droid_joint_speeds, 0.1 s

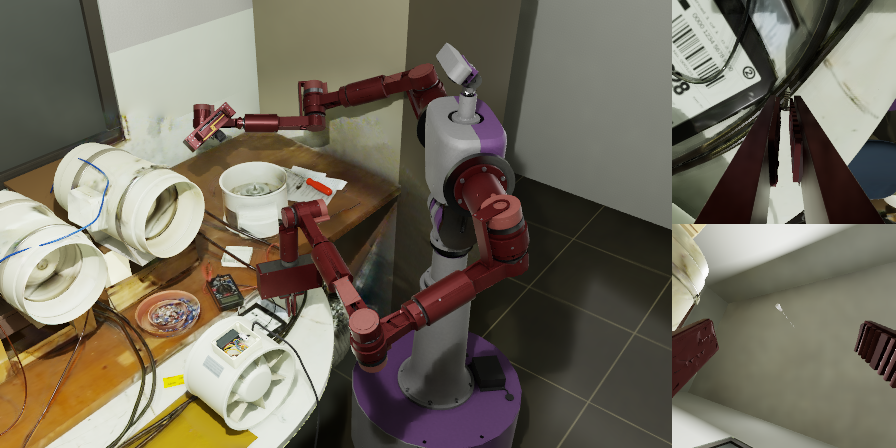R joints -23 69 52 -35 -14 -98 -47, 649 -187 396, -20 82 53, -75 -48 46, 92. L joints 16 69 -14 -97 -76 98 4, 472 189 27, 1 -2 -100, -97 -23 -1, 5. Camera 503 1560 1235, -9 -82 -56, -99 11 0

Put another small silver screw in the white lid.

[0.00, 0.00, 0.00, 0.00, 0.00, 0.00, 0.00, 0.00, -0.45, 0.95, 0.49, 0.95, 0.23, -0.80, 0.49, 0.97]
